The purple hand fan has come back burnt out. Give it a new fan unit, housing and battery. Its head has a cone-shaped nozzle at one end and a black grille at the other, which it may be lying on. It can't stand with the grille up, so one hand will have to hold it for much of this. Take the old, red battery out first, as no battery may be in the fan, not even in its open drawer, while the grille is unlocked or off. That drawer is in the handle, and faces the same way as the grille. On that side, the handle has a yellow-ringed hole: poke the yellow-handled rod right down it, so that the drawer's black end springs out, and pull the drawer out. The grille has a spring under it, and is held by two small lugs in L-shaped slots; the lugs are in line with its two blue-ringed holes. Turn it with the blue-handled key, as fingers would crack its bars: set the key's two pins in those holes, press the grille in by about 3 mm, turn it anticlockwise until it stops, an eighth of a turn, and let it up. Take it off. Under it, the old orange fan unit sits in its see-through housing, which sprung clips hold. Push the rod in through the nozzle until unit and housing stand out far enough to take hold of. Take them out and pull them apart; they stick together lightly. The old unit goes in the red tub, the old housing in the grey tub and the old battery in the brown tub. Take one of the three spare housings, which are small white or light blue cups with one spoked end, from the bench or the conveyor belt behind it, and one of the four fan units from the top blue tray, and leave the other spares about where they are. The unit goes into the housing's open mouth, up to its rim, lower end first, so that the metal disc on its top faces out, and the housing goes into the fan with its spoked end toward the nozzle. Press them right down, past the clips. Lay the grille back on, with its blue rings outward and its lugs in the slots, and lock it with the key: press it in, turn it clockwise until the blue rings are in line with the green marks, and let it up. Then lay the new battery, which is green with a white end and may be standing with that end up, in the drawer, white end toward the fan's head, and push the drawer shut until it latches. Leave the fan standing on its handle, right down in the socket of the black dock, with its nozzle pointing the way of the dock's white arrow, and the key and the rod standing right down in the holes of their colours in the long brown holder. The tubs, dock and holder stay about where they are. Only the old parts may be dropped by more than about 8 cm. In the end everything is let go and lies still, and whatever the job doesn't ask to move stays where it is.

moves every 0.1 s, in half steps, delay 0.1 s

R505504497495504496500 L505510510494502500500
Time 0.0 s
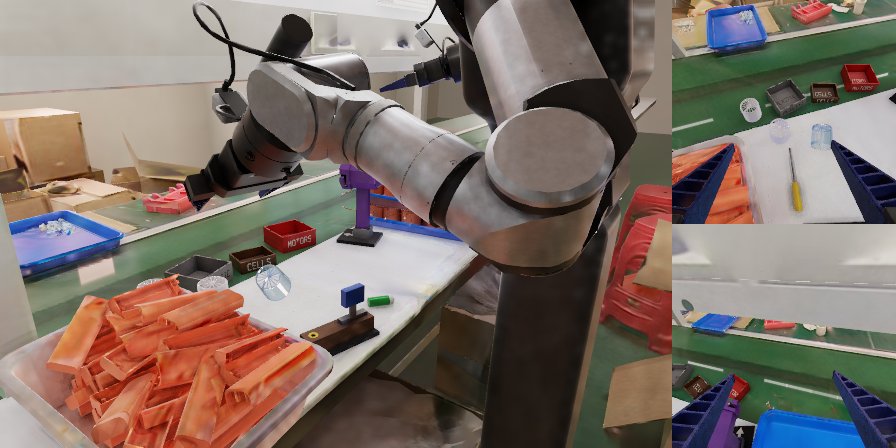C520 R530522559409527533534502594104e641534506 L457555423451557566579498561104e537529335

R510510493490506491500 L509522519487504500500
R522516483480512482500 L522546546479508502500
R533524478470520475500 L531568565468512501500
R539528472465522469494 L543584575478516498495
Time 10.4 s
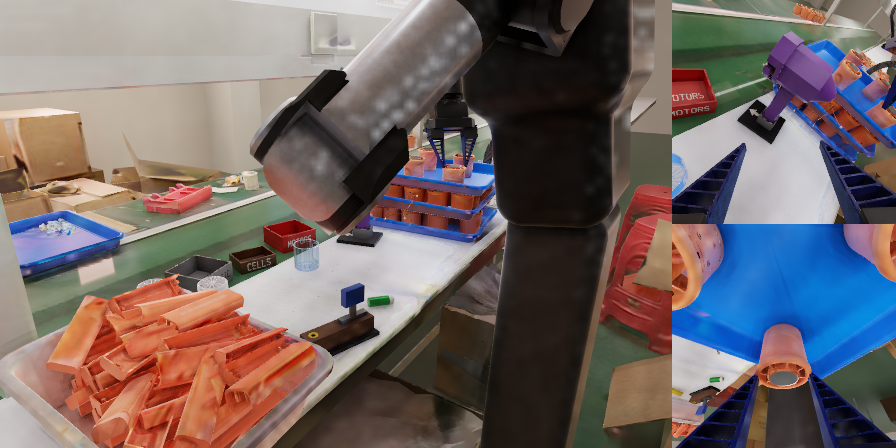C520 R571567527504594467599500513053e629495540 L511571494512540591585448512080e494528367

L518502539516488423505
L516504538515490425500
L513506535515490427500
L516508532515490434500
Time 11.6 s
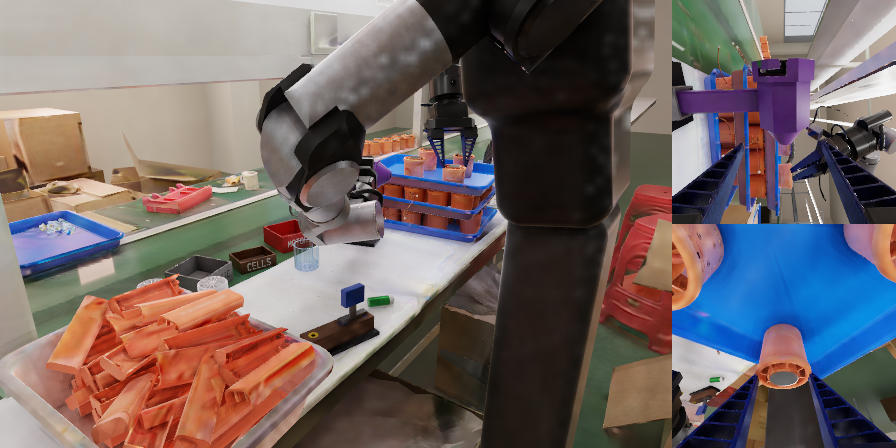C520 R571567527504594467599500513053e629495540 L518570507518500598500400500084e490528390

L501500511
L502498523
L507496542
L505494556
L504496549
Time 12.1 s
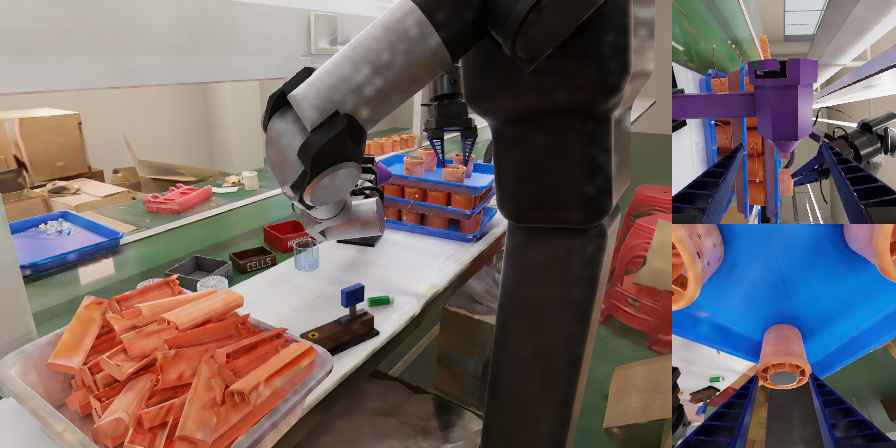C520 R571567527504594467599500513053e629495540 L520570513519500598500400500084e491529394

L501498538
L502502530
L502500530
L501500525
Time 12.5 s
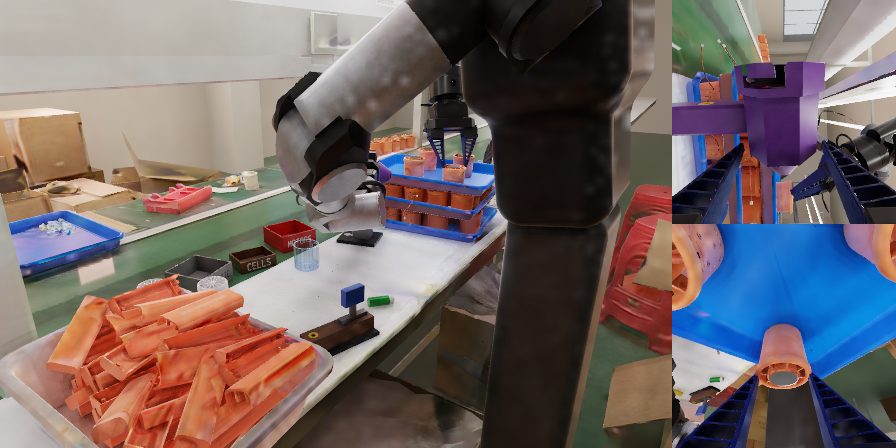C520 R571567527504594467599500513053e629495540 L521569521519500598500400500084e493530400

L500500521
L498500514498498499460
L498500508498498499460
L499498502500500500460
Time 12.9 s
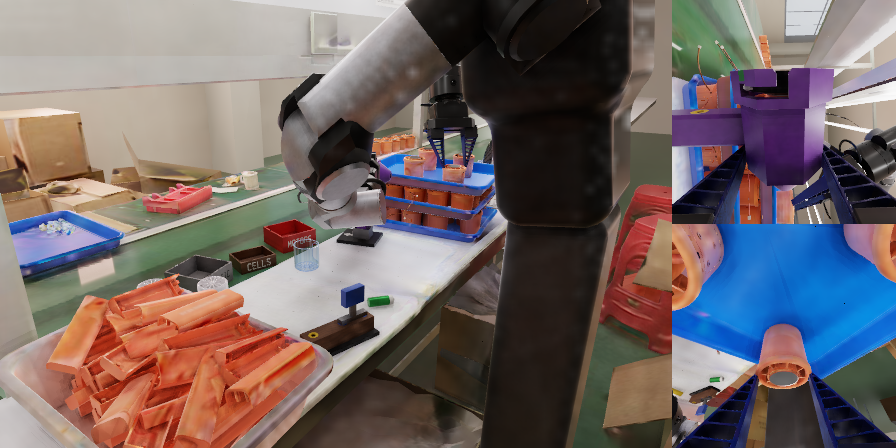C520 R571567527504594467599500513053e629495540 L521569525518501598499400501070e494530404

L502500501501500502460
L502500501502500501460
L500500500500500500460
hold
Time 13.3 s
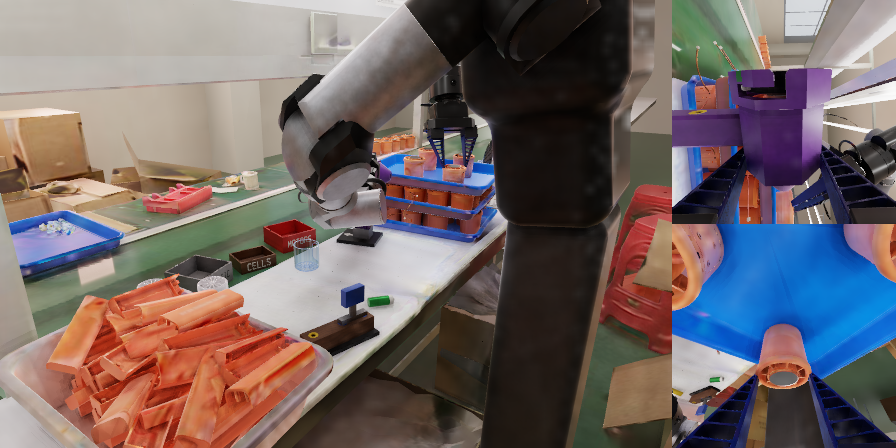C520 R571567527504594467599500513053e629495540 L521569525518500598500400500068e495530404

hold
hold
hold
L500486500
L500472500
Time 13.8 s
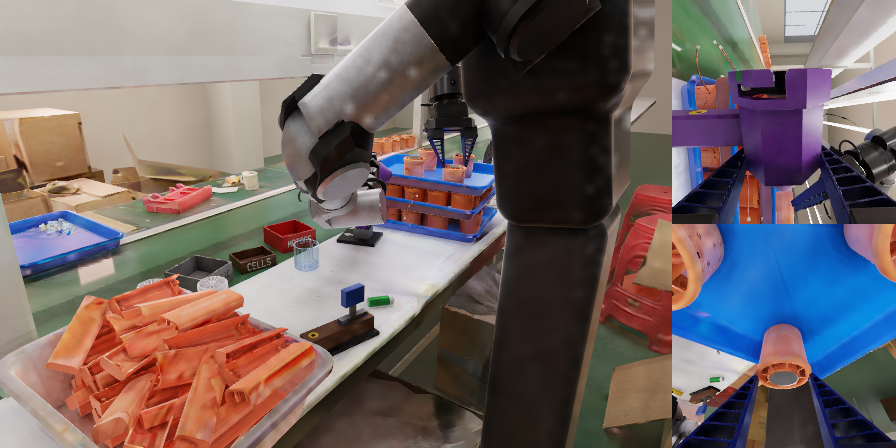C520 R571567527504594467599500513053e629495540 L521569525518501598500400501068e494530403

L500460500
L501452502
Re499480504 L504442501503502503490
Re499478504 L505430497
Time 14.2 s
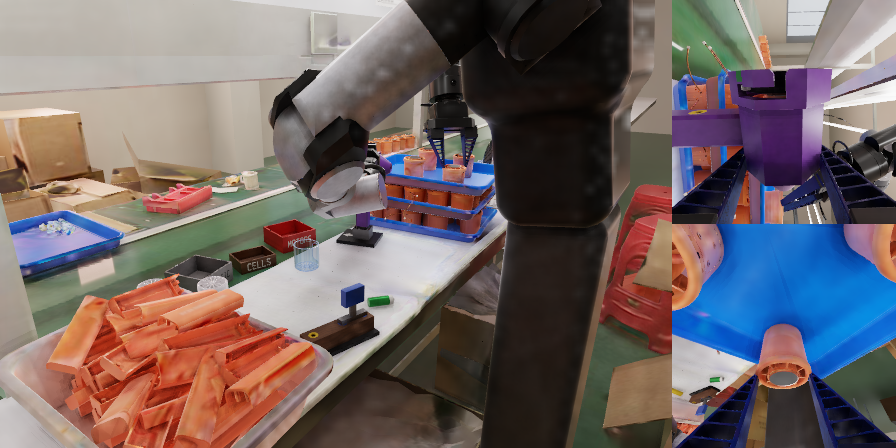C520 R571567527504594467599500512053e629494540 L521563524518502598500400502068e492529400

R502488501 L521460471498512520490
R502476501 L540496447496522536490
R496450499 L555534426490528549490
R492430500 L563548418488532555490e484482454
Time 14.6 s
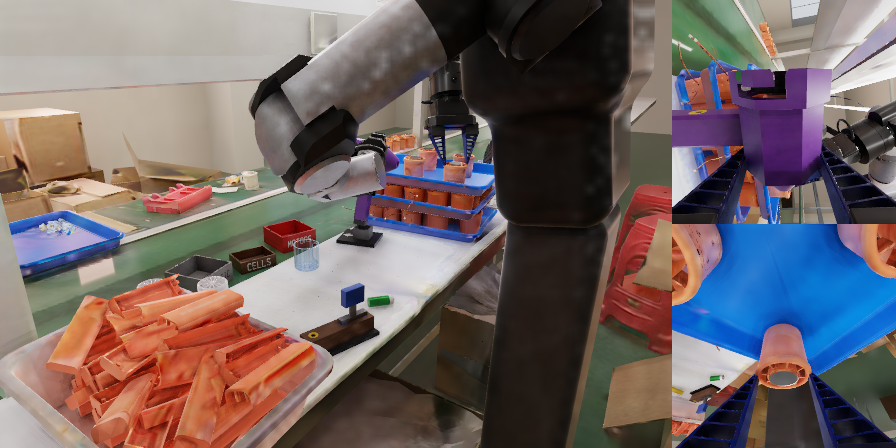C520 R572564527505594467599499512053e628491540 L526560516527511596519402505068e487525392

R470434497508500500490 L558554415486534554490
R450446492515500500490 L549552418484532554490
R416466480523500500490e428492517 L536548425479530550490
R397482476529502500490e400498515 L528542431476528545490e493488481
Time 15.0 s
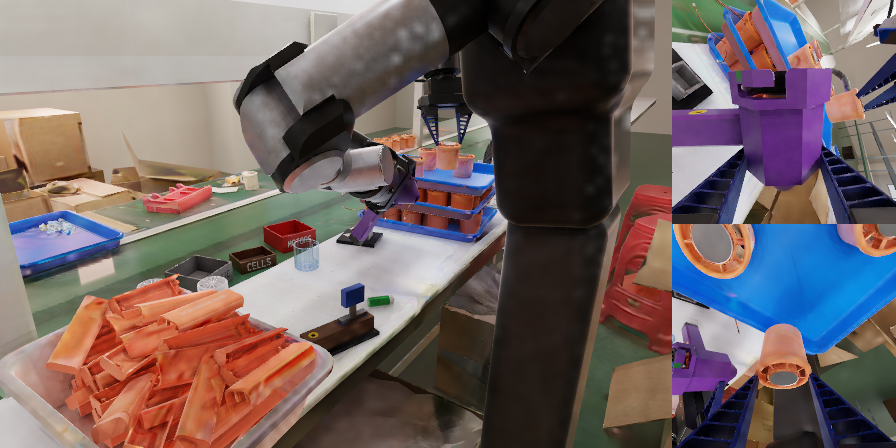C520 R564553526505596474599497510053e622488542 L537574499540537584558419509068e485522384

R385494466529504502490 L512536439475528545490
R384500462525508501490 L507536440471528544490
R386510456518516501490 L493534444467526542490
R388516457512524501490e391494481 L486534448462522539490
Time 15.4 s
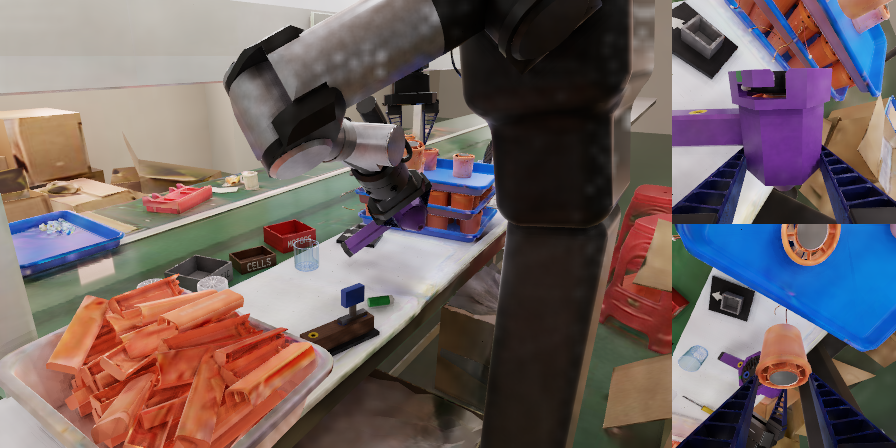C520 R541553519504600492600496502053e600491542 L538584484537567564583444510068e482517386

R395526453503532503490e409492476 L480532455460520538490e493478569
R395532453500538506490 L477532456460520538490e503484576
R402542444491544508490 L476532462465520536490
R403546440486550511490 L473536465467518534490
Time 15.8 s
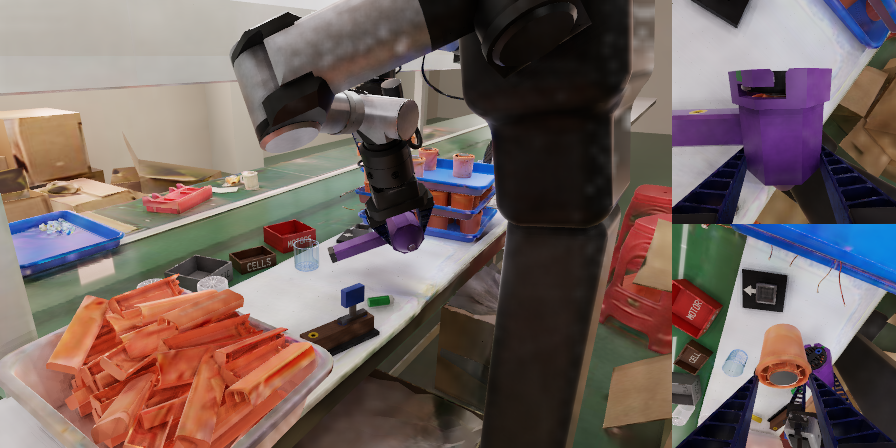C520 R518559509499600493597499477053e581493537 L534592473523591535596472510068e481513398

R407550442485554510490 L485536481482510520490
R408552438482554511490 L495534496494504507490
R408554438482554513490 L498520501
R410554438482554511490 L501506504
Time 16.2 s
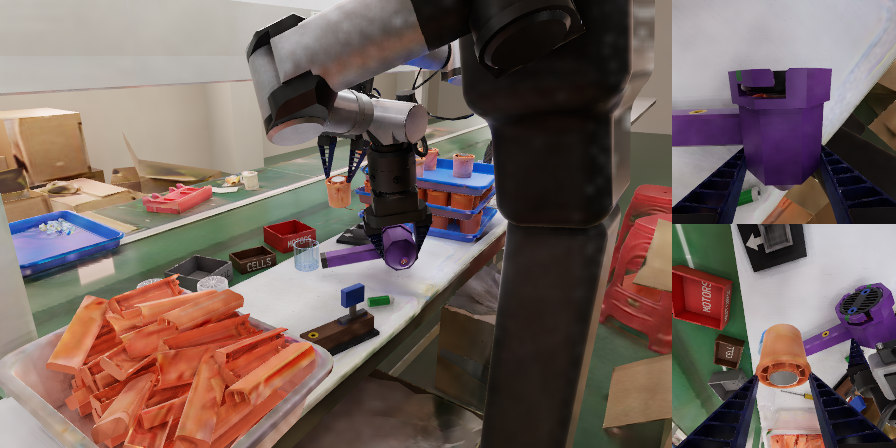C520 R498569495486598485580503440053e572502530 L531599469513597522599485507068e483512407

R418552445485548510490 L502498507
R427550452486544511490 L500498506
R461542476492524506490 L501498504
R492532493 L501498504
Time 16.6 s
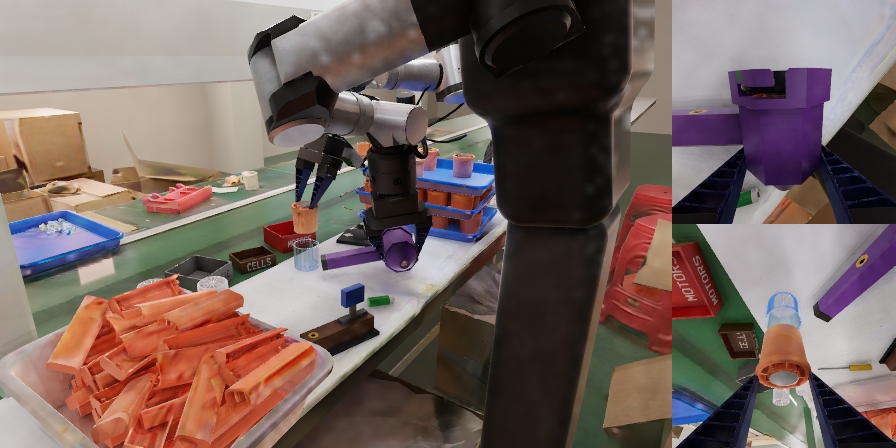C520 R482579484473594481556500417053e567511522 L532600469513597522599485507068e483513407

R500516506 L501498504
R499506502e501508496 L501498504
hold
hold
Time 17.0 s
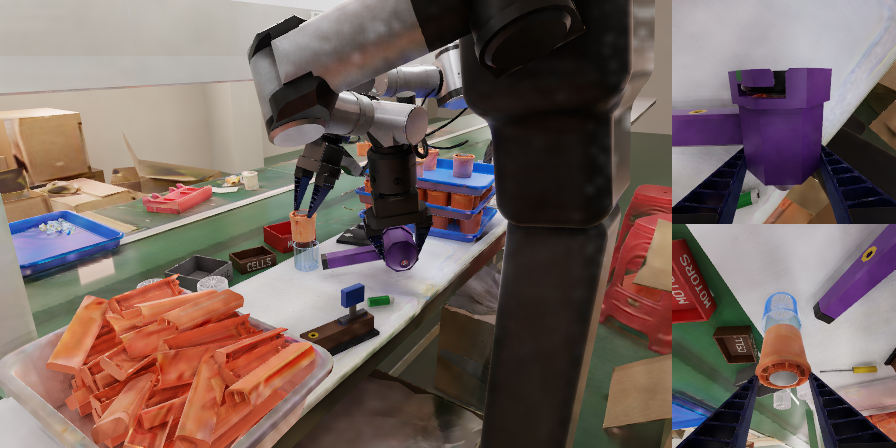C520 R482582484472594481556500417053e567513520 L532600470513597522599485507068e483513407

R499498504
hold
hold
hold
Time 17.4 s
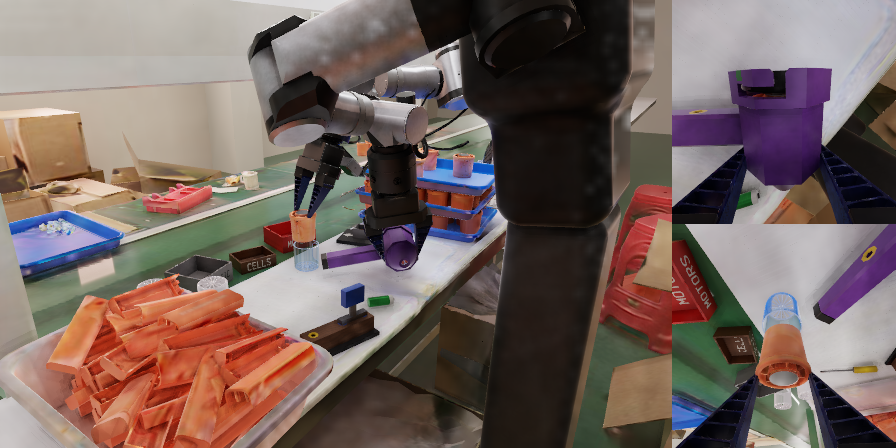C520 R481582484472594481555500417053e567513520 L532600470513597523599485507068e483513407

hold
R504510501 L500510500
R505520504 L501522498
R507524504 L500528494
R505524504 L500526494
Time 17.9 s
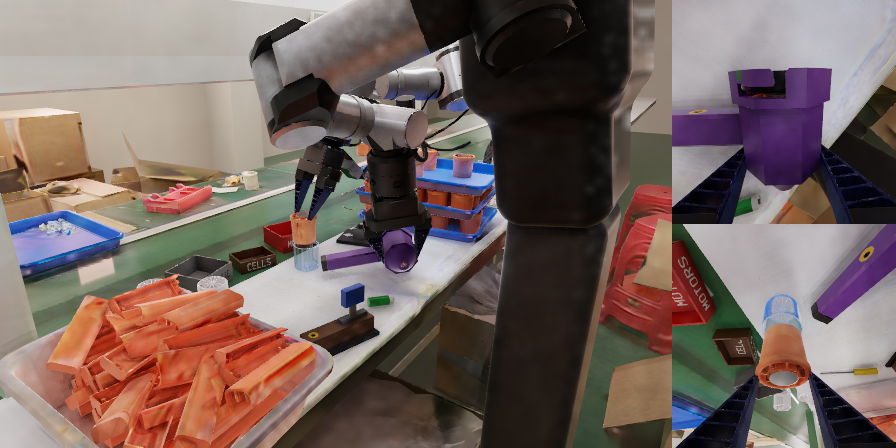C520 R482584485472594481556500417053e567514520 L532602470513596523599485506068e484514407

R503520503 L501518496
R502520501 L501514496
R500528500 L501510496500500500519
R502540499 L501506496500500500519
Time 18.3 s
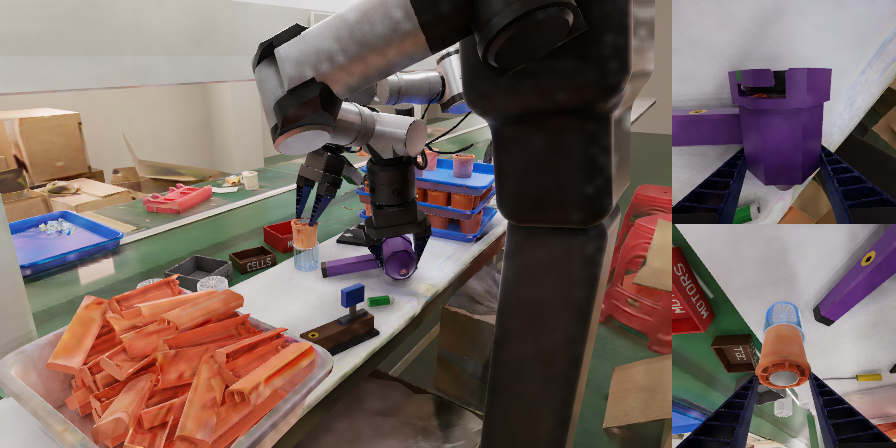C520 R482588485472594481556500417053e568516520 L531605470513596523599485506069e484515407

R504546499 L502504494498498499517
R502544499 L502504494
R502534501 L502504492
R502524501 L500504494
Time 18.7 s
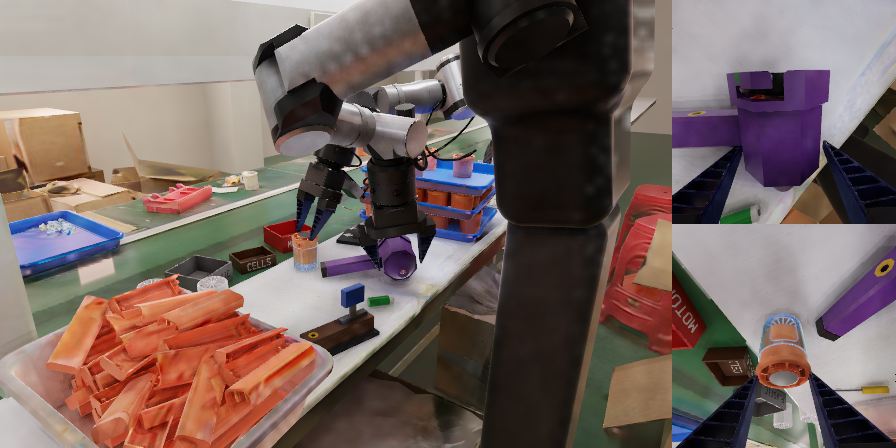C520 R482596485472594481556500417053e568519517 L532605471513596524599485506086e484516407

R500518500 L500504494
R501516498 L499502496
R502512499
R502508499
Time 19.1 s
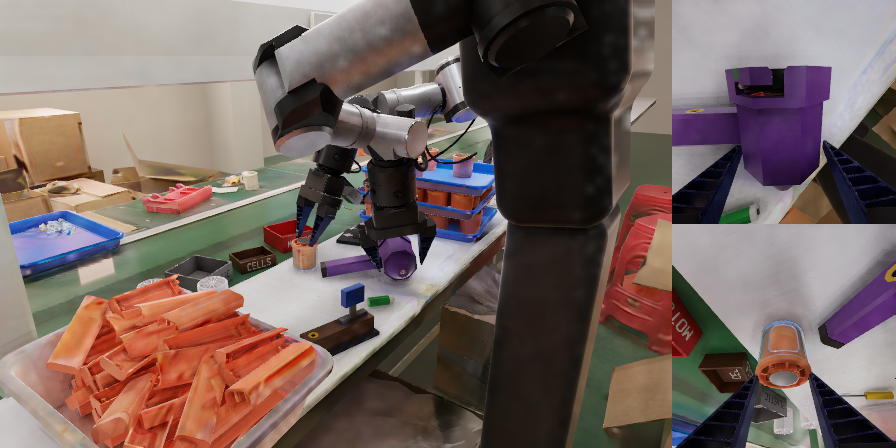C520 R482599485472594481556500417053e568520516 L532605470513596523599485507086e484516407

R504506499
R504506499
R504506499
R504506499
R504506499
R504506499
R504506501
R504506499
R504506499
R504506499
R504506499
R504506501 L499488498
R504506501 L497476495
R504506499 L493452490
R504506499 L487436482
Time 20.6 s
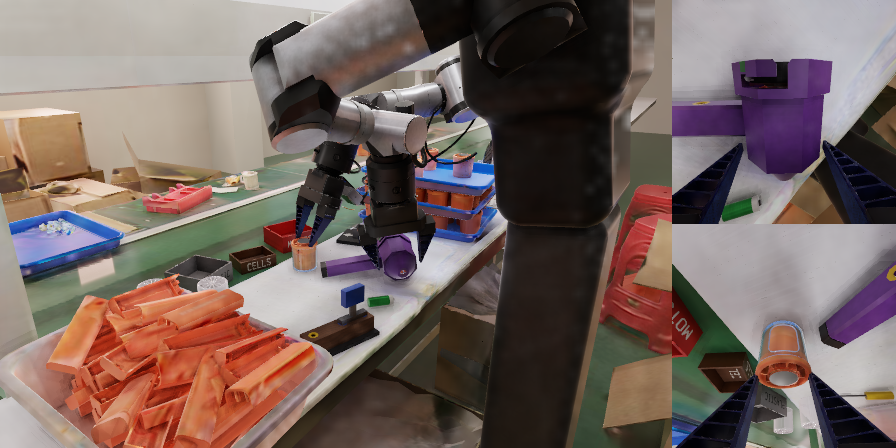C520 R482599485472594481556500417053e568520516 L531601468513597522599485508086e482513404

R504506499499500498528 L473444463505496504500
R504506501499500498528 L462458445507492504500
R509492505501502498524 L449478418507488506500
R513472506501502498506 L439490409508484507500e490484370
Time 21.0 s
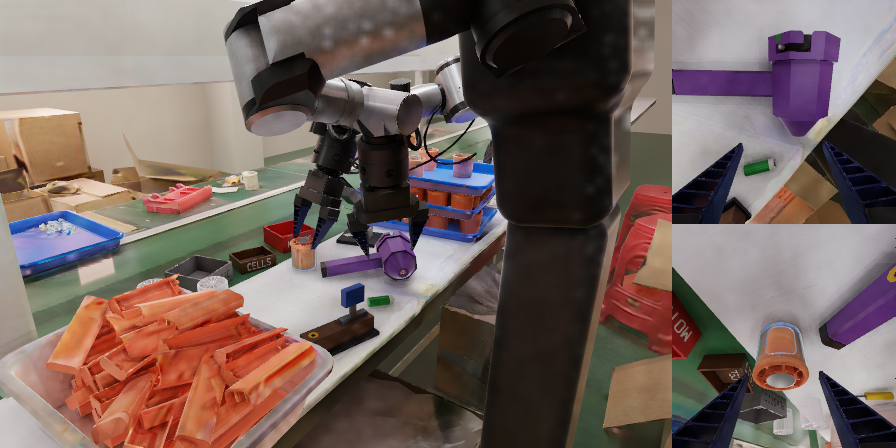C520 R482599485472594481555499417077e568520517 L523593459509596526598488512086e478507394

R527456500501486498500 L436502404506480508500e503484368
R542450493501474498500 L435504410506478508500
R566466482502456494500 L432504420502476507488
R584484468501442490500 L427506422500474508488
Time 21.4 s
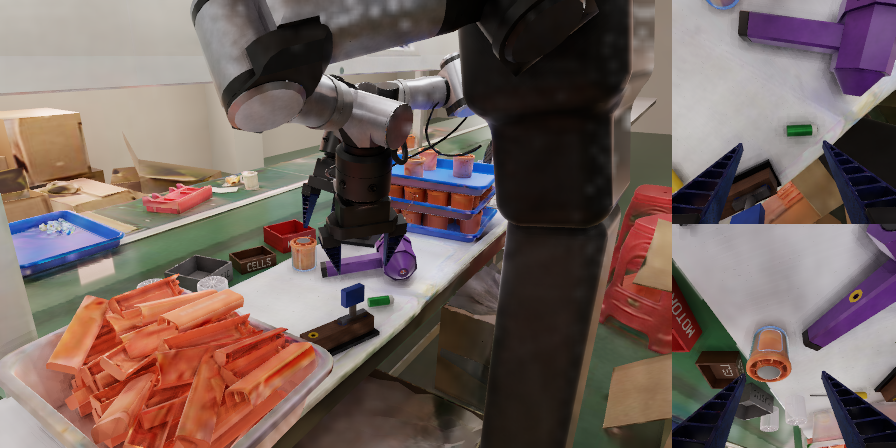C520 R491592485478595479566498425080e571517521 L508593440498595530596493527084e478501369

R593494467501436488500 L422508431497470510480
R595496467501436488500 L421510433495468511487
R593496467503436488500e502502501 L415510440497466512481e520484454
R594496465503434488500e499506496 L415510440495466511487e521488458
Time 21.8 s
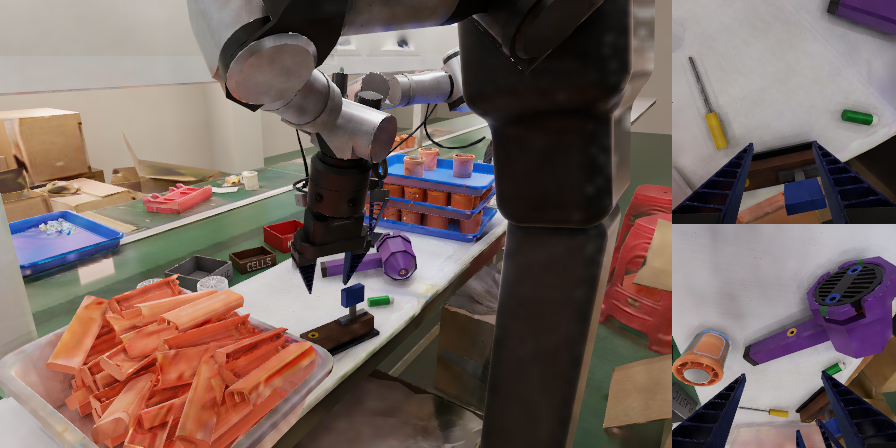C520 R513591478500597475594491468080e573515524 L490595424484595525586502551059e481494356

R583494466501442490500 L424510447495470509482
R573496471501450490500 L434508456497476510488
R547496480500464494500 L455504470498484508493
R529496486499478496500 L472502481499490504500
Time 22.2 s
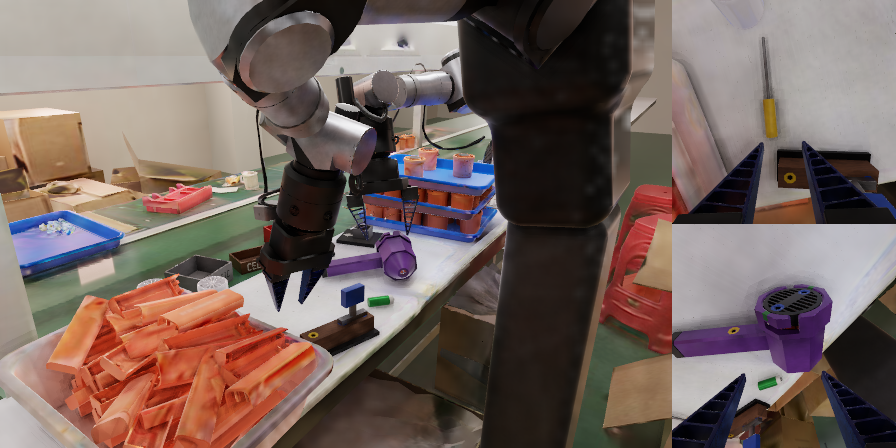C520 R527591472515596478599485502080e572515523 L477597414474595518575508565041e483492351

R512496493500490500500 L487500494
R504496495 L494500498
hold
L499500504
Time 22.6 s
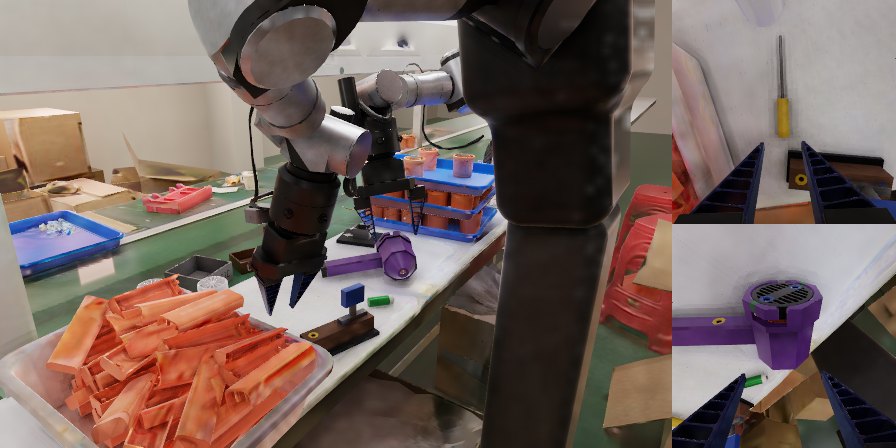C520 R529591471517596479599484507080e572515523 L476597413473595517574509567041e484491350

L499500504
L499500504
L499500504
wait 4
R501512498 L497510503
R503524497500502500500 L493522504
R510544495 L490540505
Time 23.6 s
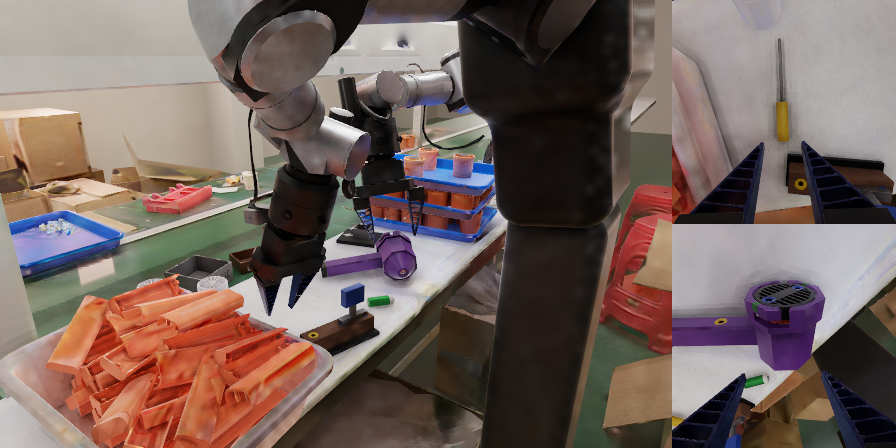C520 R529592471516596479599485507080e572516523 L475598414473595518574508567041e484493351

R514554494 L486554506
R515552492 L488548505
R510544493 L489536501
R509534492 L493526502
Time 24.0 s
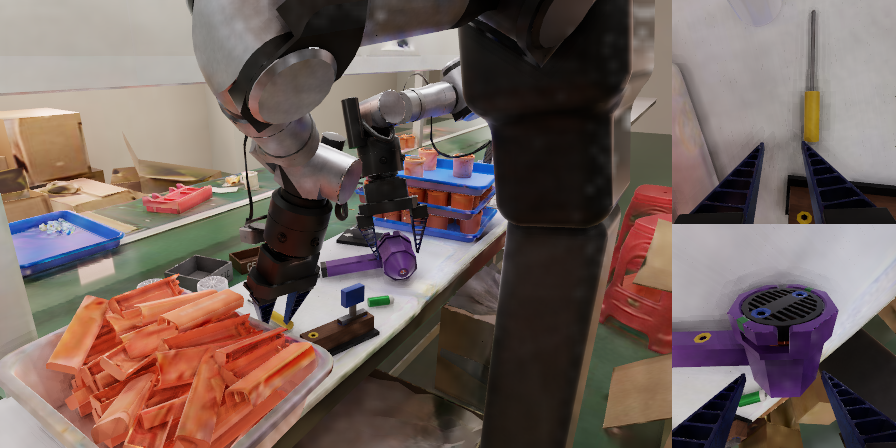C520 R531601470516596479599485506080e574520521 L472607416473595518573508567041e483499354

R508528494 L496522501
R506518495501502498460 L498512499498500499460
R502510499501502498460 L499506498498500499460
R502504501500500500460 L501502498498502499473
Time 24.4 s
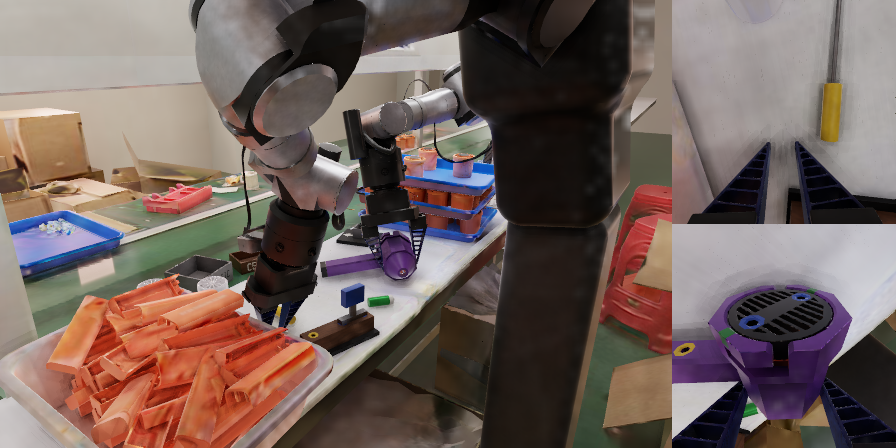C520 R532605469516596479599484505068e574522519 L471611416473595518573508568018e483502355

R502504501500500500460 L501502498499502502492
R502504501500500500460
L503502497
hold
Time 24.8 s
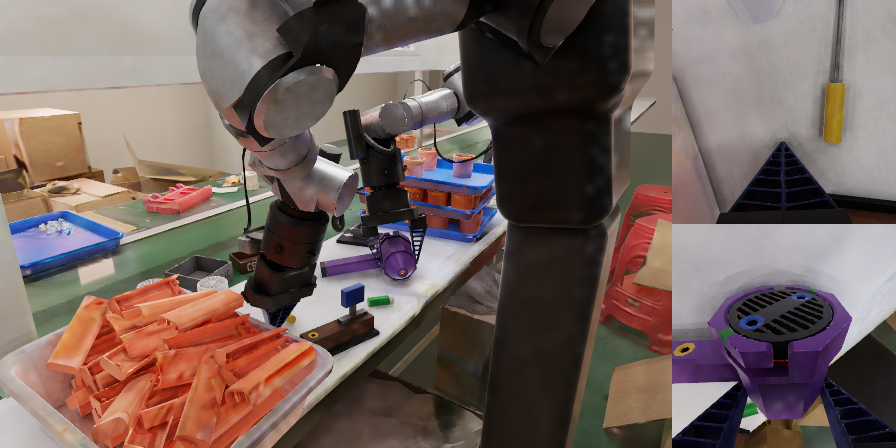C520 R532605469516596479599485505068e574522519 L471611416472594517574509567000e483502355

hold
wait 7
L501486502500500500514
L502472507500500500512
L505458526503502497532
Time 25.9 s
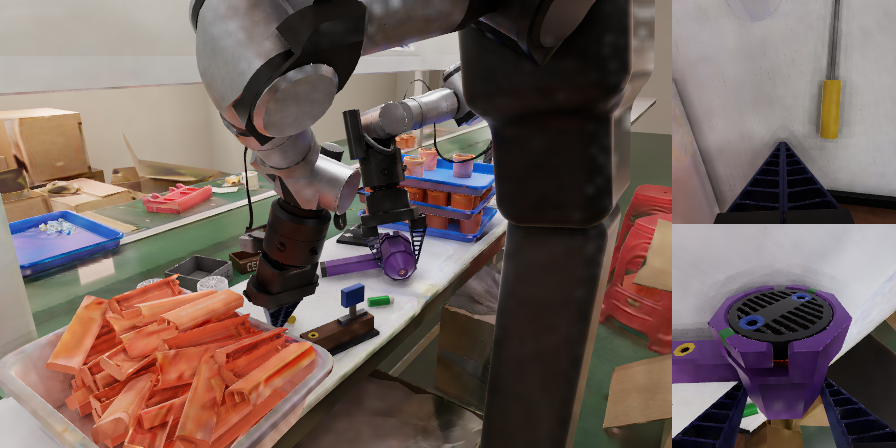C520 R532605469516596479599485505068e574522519 L472610416473595517574509567007e483501355

L511450543504506495524
L516470559508512494525
L520492566511514491514
L509522546506508493508
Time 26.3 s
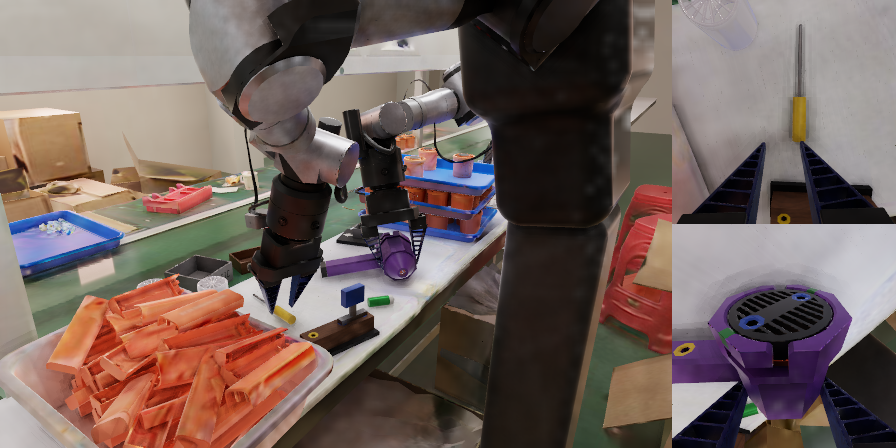C520 R532605469516596479599485505068e574522519 L476603425478595522577503564041e481499357

L490538526
L488540511
L490534505
L491520502500502500460e506520502
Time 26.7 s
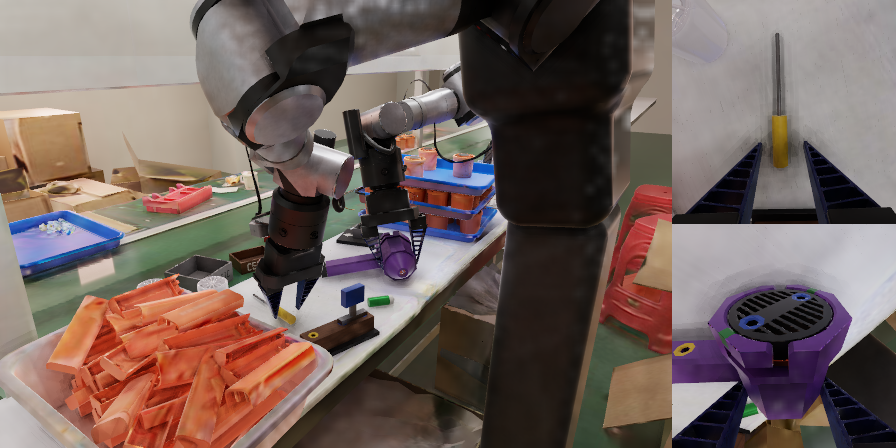C520 R532605469516596479599485505068e574522519 L476609431480595524578500562046e481504361

L496508501500502500460e505512497
L496502501500500500467
L498500501500500500485
L496500499500500500485
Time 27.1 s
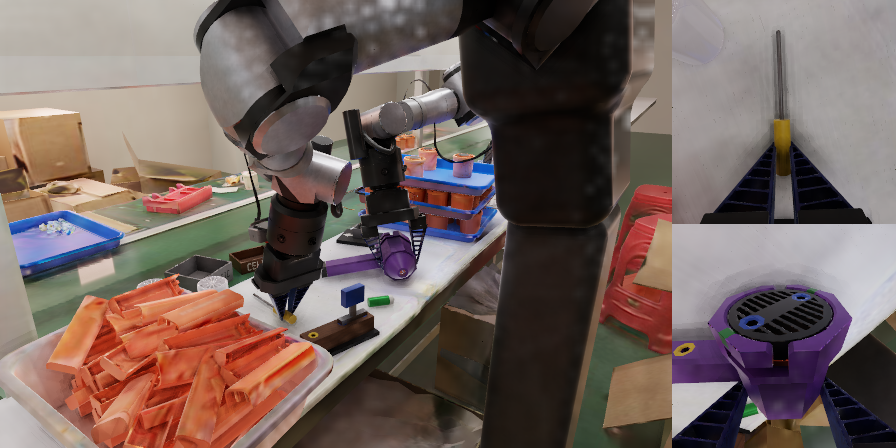C520 R532605469516596479599485505068e574522519 L475611431481595525578500562016e482507361

L496500499500500500485
hold
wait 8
R502492501 L500488500
R502480501 L500474500
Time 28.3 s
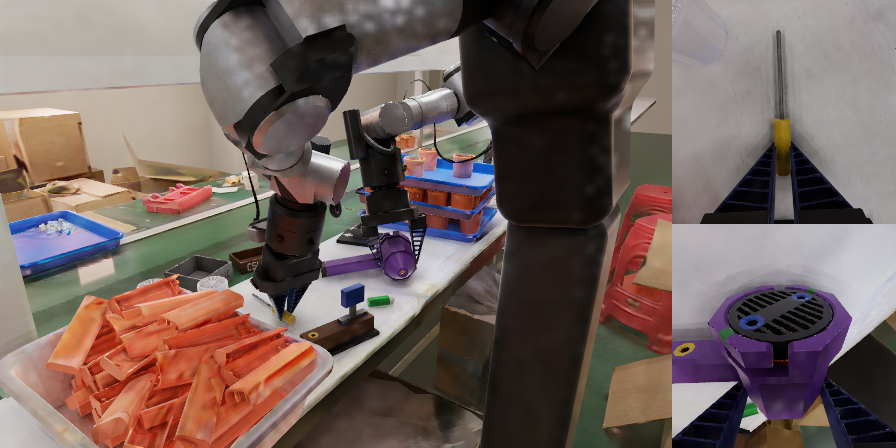C520 R532605469516596479599485505068e574522520 L475611431481595524578500562016e482506361

R499454502500496500490 L503448511499508504490
R493434504499490502490 L505430518500516506490
R487442523500470508490 L511426541499538516490
R485456537500452513490 L515432556495556526490
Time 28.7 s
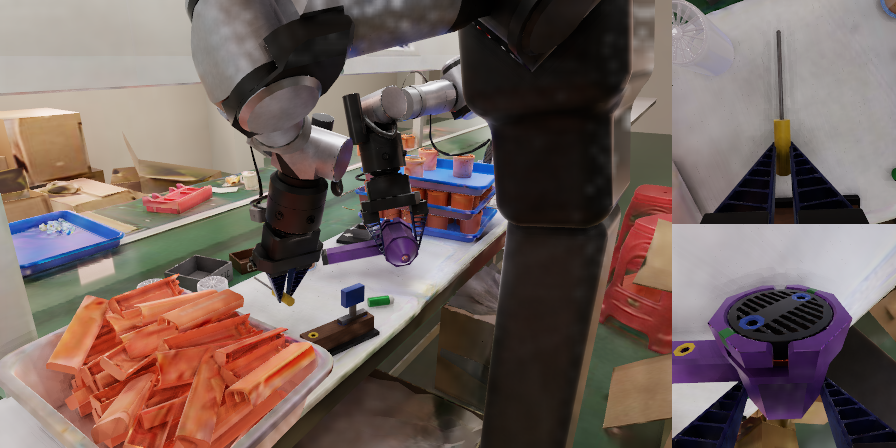C520 R532597470517596480598485512068e573518522 L475601432479595524583504555016e480501361

R482472553500436513490 L523438571494570529490
R478480560500424515490 L524440576495578532490e489504538
R480486569502424515490 L524442576494578534490e489504538
R482486568501424517490 L524440576494576534490
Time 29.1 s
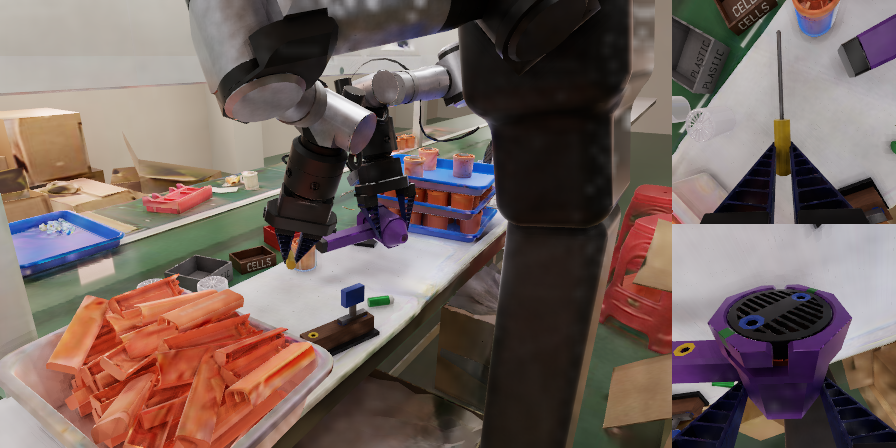C520 R528591481515598488581495558068e570511525 L478589445472591532596527507016e477499368

R481486565501422517490 L524440576492578533490
R479486565501422517490 L524440576492578533490
R480486563501422517490 L524440576494578534490
R481486565501422517490 L524442574494578534490e492480533
